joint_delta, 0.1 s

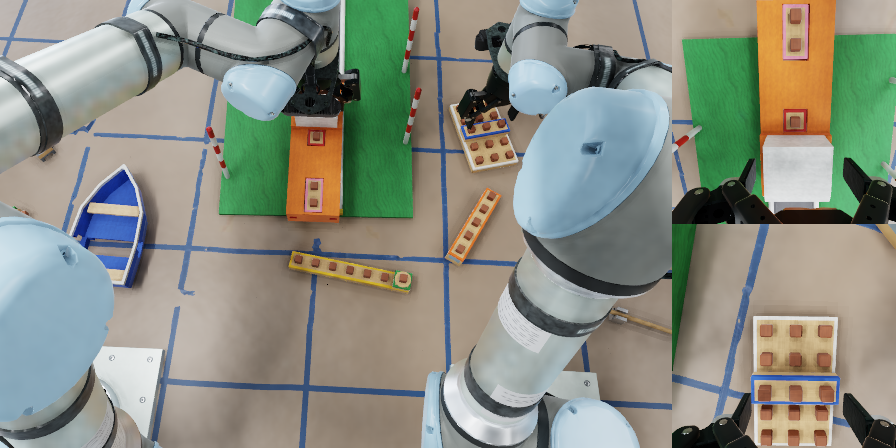R joints 81 -67 105 -128 -91 -24, 593 -330 54, 1 0 -100, 26 -97 0, 87. L joints -115 -108 -96 -57 95 154, 528 8 165, 15 0 -99, -2 100 0, 87. Camera -4 -44 900, 39 1 -92, 5 -100 1

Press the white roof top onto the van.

R500506505490500500501 L500500500500500500501
